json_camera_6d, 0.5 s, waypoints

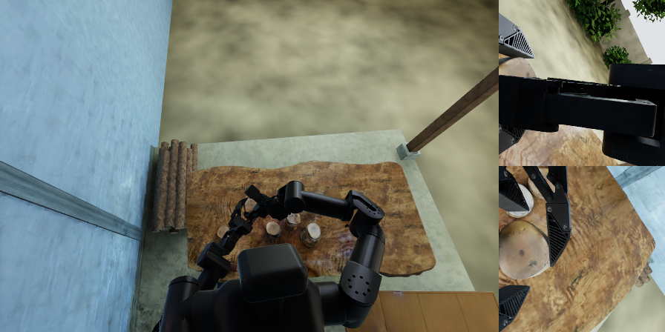R 8 199 1146, -40 12 91, 60 -72 36, 87. L 11 190 1157, 44 -62 65, 73 67 14, 66. Camera 1310, 0 -44 -90
{"right": {"position": [0.008, 0.199, 1.146], "rotation": [-0.697, -0.684, -0.216, 0.596, -0.719, 0.356], "gripper": 0.087}, "left": {"position": [0.011, 0.190, 1.157], "rotation": [0.521, -0.413, -0.747, 0.728, 0.671, 0.137], "gripper": 0.066}}

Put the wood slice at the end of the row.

{"right": {"position": [0.069, 0.232, 1.115], "rotation": [-0.727, -0.661, -0.186, 0.575, -0.734, 0.363], "gripper": 0.097}, "left": {"position": [-0.087, 0.250, 1.193], "rotation": [0.408, -0.512, -0.756, 0.755, 0.655, -0.037], "gripper": 0.051}}
